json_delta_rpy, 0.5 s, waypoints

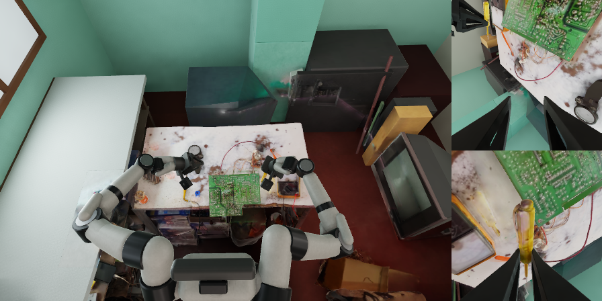R 484 -208 152, 27 24 -93, 38 86 33, 13. L 476 100 235, 29 -72 -63, -7 64 -76, 37. Camera -83 -45 1239, 53 2 -85, 0 -100 -3

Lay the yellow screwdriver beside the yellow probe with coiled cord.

{"right": {"position": {"x": 63.0, "y": 160.2, "z": 25.6}, "rotation": {"roll": 28.8, "pitch": -8.9, "yaw": 9.1}, "grip": 0.00}, "left": {"position": {"x": -0.1, "y": -0.1, "z": -0.2}, "rotation": {"roll": 0.1, "pitch": 0.0, "yaw": 0.1}, "grip": 0.43}}
